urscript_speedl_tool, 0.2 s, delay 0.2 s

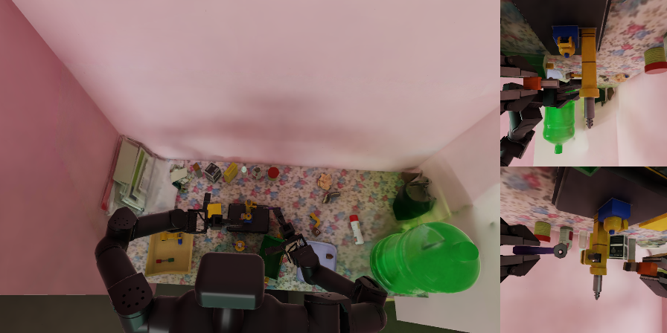R 127 1292 342, -41 11 91, -10 -99 8, 13. L -42 1277 286, 98 19 1, 19 -98 -3, 18. Camera 1399, 0 92 40, 100 -1 0

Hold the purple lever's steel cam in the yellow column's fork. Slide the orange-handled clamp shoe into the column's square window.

speedl(in_tool([0.047, 0.013, 0.038, -0.15, -0.02, -0.04]), a=5) # right
rq_move(255) # right
speedl(in_tool([0.038, -0.010, 0.044, -0.41, 0.04, -0.02]), a=5) # left
rq_move(255) # left
